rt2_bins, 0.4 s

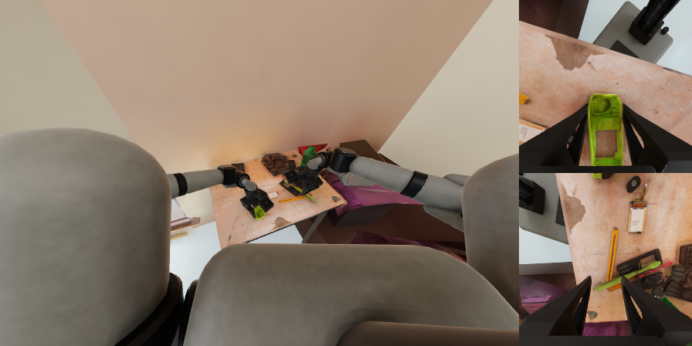R 454 -133 97, -6 17 -98, 95 32 0, 46. L 383 52 16, -33 -26 -91, -63 78 1, 50. Base. Camera 62 58 599, 70 -1 -72, 0 -100 2

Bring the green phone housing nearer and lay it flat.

0 128 128 128 128 128 128 123 128 128 128 128 128 128 78 128 128 128
